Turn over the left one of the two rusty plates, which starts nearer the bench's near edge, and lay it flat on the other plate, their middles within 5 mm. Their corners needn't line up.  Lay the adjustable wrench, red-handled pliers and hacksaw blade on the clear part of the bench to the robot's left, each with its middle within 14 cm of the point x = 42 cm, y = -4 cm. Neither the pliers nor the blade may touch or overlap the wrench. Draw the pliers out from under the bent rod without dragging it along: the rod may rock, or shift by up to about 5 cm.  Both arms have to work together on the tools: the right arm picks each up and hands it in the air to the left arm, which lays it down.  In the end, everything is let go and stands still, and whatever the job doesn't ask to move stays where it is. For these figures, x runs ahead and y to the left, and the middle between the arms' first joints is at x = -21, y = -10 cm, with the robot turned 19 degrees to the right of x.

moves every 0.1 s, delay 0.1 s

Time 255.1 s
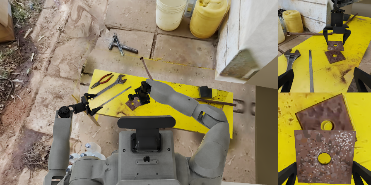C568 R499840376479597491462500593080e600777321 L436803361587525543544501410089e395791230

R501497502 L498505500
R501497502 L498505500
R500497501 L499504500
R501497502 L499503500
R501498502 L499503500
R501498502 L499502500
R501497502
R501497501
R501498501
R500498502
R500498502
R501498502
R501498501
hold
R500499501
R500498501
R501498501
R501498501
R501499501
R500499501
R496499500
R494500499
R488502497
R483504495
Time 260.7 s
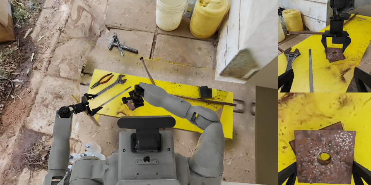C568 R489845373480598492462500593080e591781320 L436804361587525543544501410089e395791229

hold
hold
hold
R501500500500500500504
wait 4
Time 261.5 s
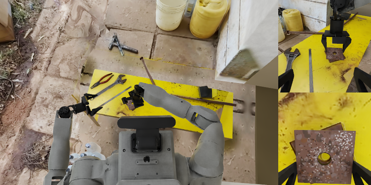C568 R488845373479598492462500592080e591781320 L436804361587525543544501410089e395791229

R501500500500500500514
R500500500500500500508
R500500500500500500506
hold
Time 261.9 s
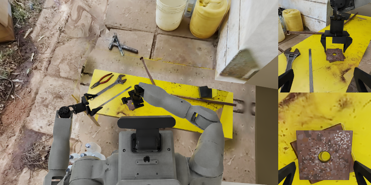C568 R488845373479597492462499592087e591781320 L436804361587525543544501410089e395791229

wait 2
R501500500
hold
R501495501
R501490501
R503480502
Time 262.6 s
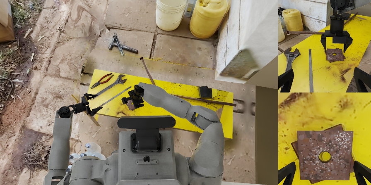C568 R488844372479597491461500592087e592781320 L436804361587525543544501410089e395791229

R507472503
R512464508
R514460511
R512470509
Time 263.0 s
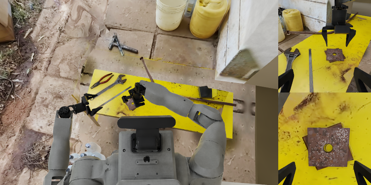C568 R491832372479597490461501592087e595778322 L436804361587525543544501410089e395791229

R508479506
R504491503
R502497500
hold
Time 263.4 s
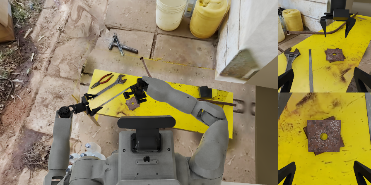C568 R492826375479597492462499592087e597774324 L436804361587525543544501410089e395791229

hold
hold
hold
hold
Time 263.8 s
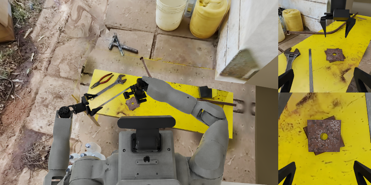C568 R492826375479597492462499592087e597774324 L436804361587525543544501410089e395791229

hold
hold
hold
hold
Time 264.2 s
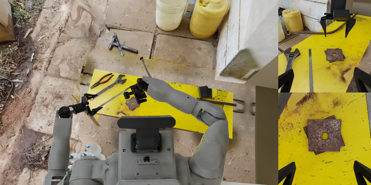C568 R493826375479597492462499592087e598774324 L436804361587525543544501410089e395791229

hold
hold
hold
hold
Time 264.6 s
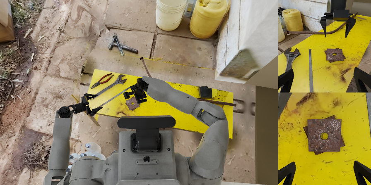C568 R493826374479597492462499592087e598774324 L436804361587525543544501410089e395791229

done
